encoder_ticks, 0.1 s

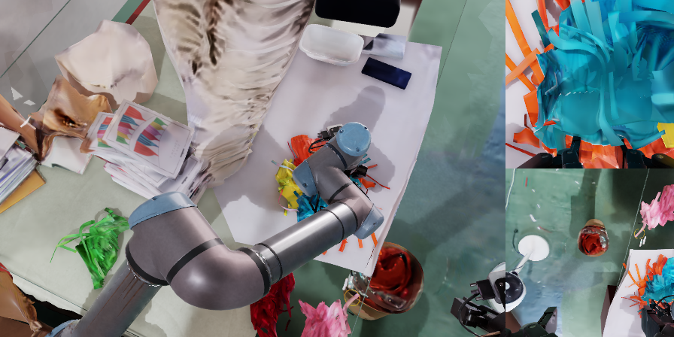R joints 44 -127 110 -94 -70 -41, 373 -344 425, 50 -2 -87, 1 100 -1, 88. L joints 55 -43 68 -124 -81 -34, 763 -48 55, 24 2 -97, 0 100 2, 39. Camera 87 -8 1255, 45 14 -88, 30 -95 0
2549,599,3296,975,1253,1580,88,2673,1554,2819,632,1121,1666,39

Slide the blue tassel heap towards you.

2549,599,3296,975,1253,1580,88,2671,1544,2833,627,1122,1663,39
